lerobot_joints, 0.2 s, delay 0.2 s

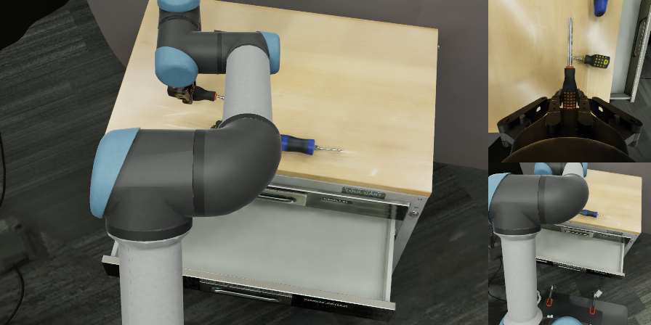R joints -170 -47 74 -117 -90 100, 704 264 65, 0 0 -100, -100 -1 0, 28. Camera -178 -24 1294, 51 10 -86, 19 -98 0
{"j1.pos": -169.7, "j2.pos": -47.1, "j3.pos": 73.8, "j4.pos": -116.7, "j5.pos": -90.1, "j6.pos": 99.8, "grip.pos": 33}

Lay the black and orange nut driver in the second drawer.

{"j1.pos": -166.2, "j2.pos": -60.3, "j3.pos": 96.6, "j4.pos": -126.4, "j5.pos": -90.1, "j6.pos": 103.3, "grip.pos": 0}
